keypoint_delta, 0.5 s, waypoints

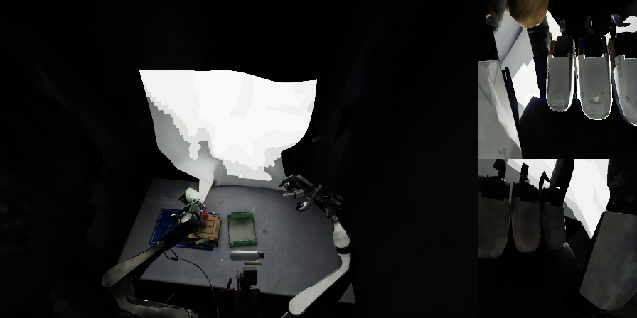R 232 940 579, -91 -35 -24, 25 -1 -97, 40, tips 43 105 70, 46 39 77, 26 76 6, 41 75 -7, 54 72 -21. L -248 963 474, 2 100 -2, 4 2 100, 18, tips 43 -93 68, 44 -48 68, 25 -71 7, 30 -78 -18, 50 -69 -22. Camera 1209, 0 77 64, 100 -1 0

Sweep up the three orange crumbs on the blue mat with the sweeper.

R500500500499500505501500495t500500500i500500500 L512501500503500481504500516t500500500i500500500r500500500l500500500
